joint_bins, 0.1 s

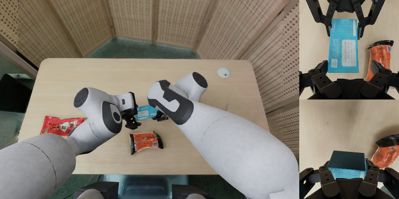R joints 19 7 -1 -139 46 139 13, 442 -33 123, -10 46 -88, -98 -22 0, 57. L joints -32 -5 10 -151 -55 151 58, 414 45 148, 9 -47 -88, -97 -24 3, 85. Camera 206 -20 903, 36 1 -93, 4 -100 0

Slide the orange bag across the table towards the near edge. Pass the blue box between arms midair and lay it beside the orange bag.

128 128 128 128 128 128 128 171 128 130 128 129 125 129 130 255
